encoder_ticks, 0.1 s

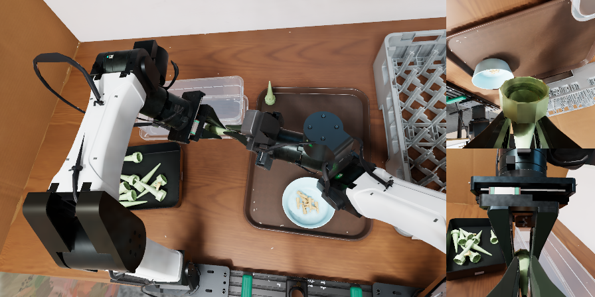R joints 46 96 46 47 -31 -14, 282 134 242, 27 96 -5, 94 -26 22, 7. L joints 3 96 86 -83 36 -68, 299 169 211, 2 -58 -82, 95 -25 20, 17. Camera 40 24 754, 37 22 -91, 10 -98 -19
2567,3137,2567,2584,1699,1891,7,2084,3140,3030,1100,2455,1279,17

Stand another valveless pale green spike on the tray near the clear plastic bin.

2568,3137,2565,2579,1701,1892,2,2084,3140,3030,1100,2455,1279,44
